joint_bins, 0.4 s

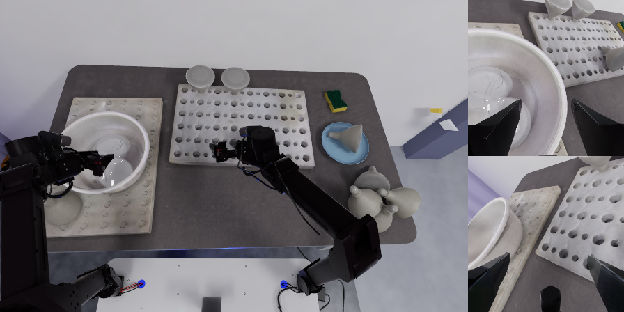R joints 29 94 67 -3 -20 26, 398 -25 191, 53 69 -49, 42 -71 -56, 90. L joints 23 76 71 -51 43 21, 334 317 235, 63 -46 -63, -32 -89 34, 60. Camera 2 -2 925, 44 -7 -90, -2 -100 7

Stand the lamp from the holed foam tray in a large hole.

99 116 119 118 98 94 253 106 105 101 156 133 122 167
